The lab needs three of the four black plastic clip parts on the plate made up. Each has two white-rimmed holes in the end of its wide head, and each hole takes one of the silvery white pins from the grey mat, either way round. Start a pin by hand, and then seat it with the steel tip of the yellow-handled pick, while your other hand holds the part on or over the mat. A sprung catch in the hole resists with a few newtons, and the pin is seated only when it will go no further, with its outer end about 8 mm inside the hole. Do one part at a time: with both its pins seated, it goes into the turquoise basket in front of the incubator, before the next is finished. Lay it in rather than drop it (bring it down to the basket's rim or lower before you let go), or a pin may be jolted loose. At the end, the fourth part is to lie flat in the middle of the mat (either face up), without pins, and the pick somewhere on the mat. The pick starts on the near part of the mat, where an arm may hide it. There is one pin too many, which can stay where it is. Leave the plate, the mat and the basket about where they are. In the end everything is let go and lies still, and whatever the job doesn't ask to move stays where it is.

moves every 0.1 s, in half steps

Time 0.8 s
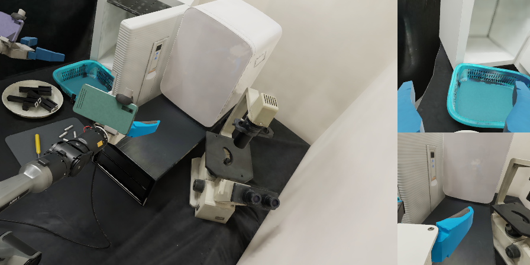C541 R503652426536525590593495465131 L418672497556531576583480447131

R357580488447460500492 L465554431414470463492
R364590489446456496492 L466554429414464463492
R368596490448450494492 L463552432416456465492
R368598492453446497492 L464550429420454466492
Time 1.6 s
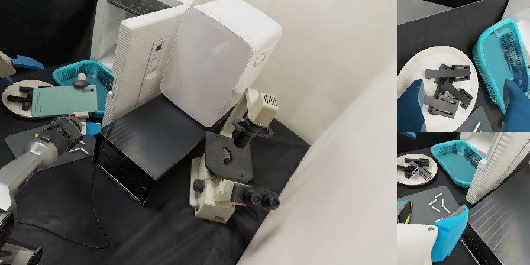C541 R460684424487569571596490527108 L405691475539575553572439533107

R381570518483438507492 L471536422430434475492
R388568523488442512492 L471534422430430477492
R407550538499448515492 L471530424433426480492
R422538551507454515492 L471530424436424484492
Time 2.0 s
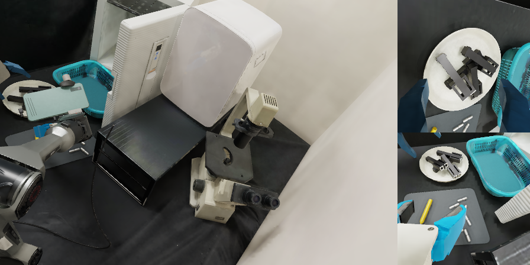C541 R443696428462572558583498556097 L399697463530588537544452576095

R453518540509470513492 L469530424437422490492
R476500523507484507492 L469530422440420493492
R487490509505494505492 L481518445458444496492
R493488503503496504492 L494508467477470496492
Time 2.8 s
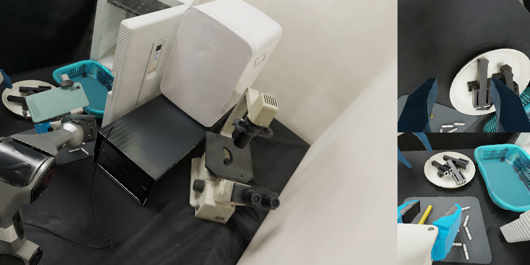C541 R440698432456569557578499562074 L394701453521595521507477597072

R494492499500498502492 L507498493496498499492
R494492499500498502492 L505496493498498498492
R494492499500498502492 L505496493498500498492
R494492499500498502492 L505496493498500498492
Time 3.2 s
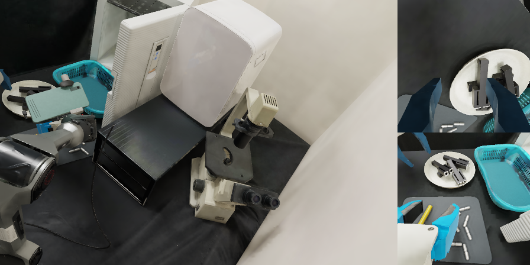C541 R440698432456569557578499562062 L394701453521595521507477597060

R494492499500498502492 L505496493498500498492
R494494499500498502492 L505496493498500498492
R493496497500498502492 L505496493498500498492
R498498498500498502492 L505496495498500498492
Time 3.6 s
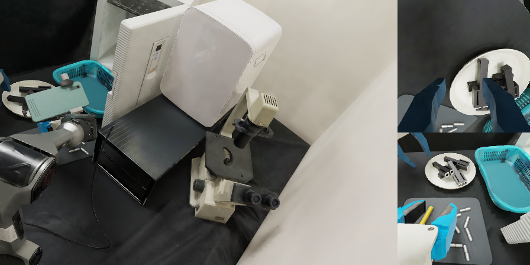C541 R440698432455569557578499563051 L394701453521595521507477597048

R498498498500498500492 L505496493498500498492
R500498500500498500492 L505496493498500498493
R500498500500500500492 L505496493
R500500500500500500492 L505496495
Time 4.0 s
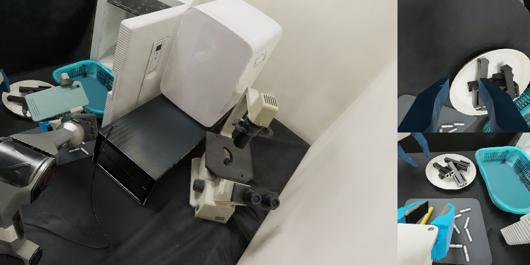C541 R439697433454568557578499563039 L394701453521595521507477597040

R500502498500500500492 L505496493
R500502498500500500492 L505496495
R500502498500500500492 L505496495
R500502498500500500494 L505498495
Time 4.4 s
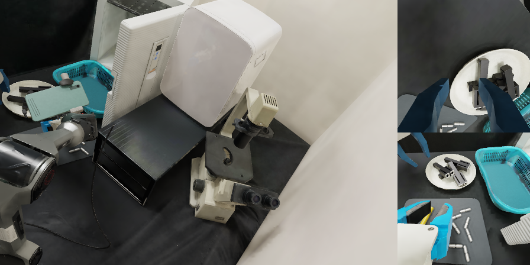C541 R439697433454568557578499563028 L394701452521596521507477597040

L505498495
L505498495
L505498495
R507506495504488491495 L510500510496500499495
R515508493509478482495 L515502526494502499495
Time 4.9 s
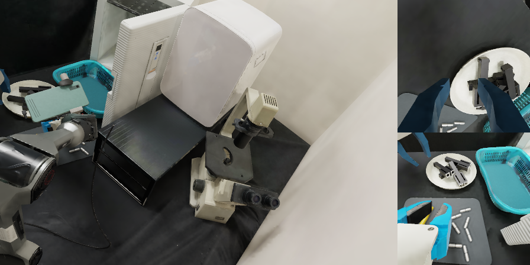C541 R440697432454569557576497565023 L395701453521596520507478597037

R520510490521450459493 L526510552485506499493
R522512488529426439495 L532514571479510498495
R520512488535408428500 L526520560481508497500
R520512488536402424500 L518520539488506500500
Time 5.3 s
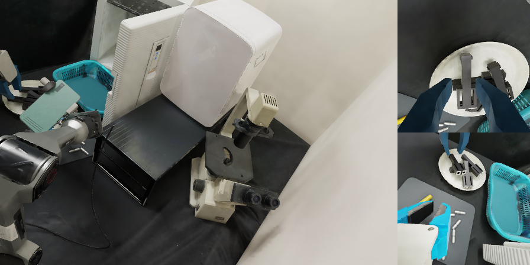C541 R443699431455574550541467585018 L400704463522597510510487599032

R519512490537398426500 L507514515492504501500
R519512490537396428500 L503506506
R517512491537394428500
R515510491538392430500
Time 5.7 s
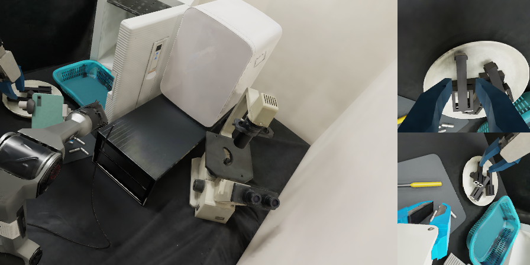C541 R446700429459581542475446580018 L401705465522597508511489599032

R513510493536390432500
R511510494534388434500
R513508493533386437500
R513508493531386437500
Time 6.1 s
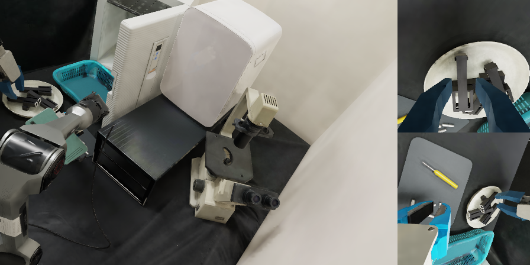C541 R448701428465587535420453536018 L400705464522597508511490599032

R513508493529384439500
R513508495527384440500
R513508495524382443500
R515508495522382443500
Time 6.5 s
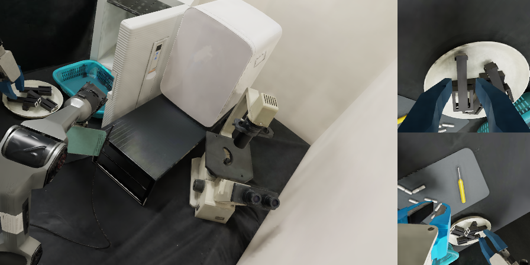C541 R450702427473592528406480473018 L400705464522597508511490599032

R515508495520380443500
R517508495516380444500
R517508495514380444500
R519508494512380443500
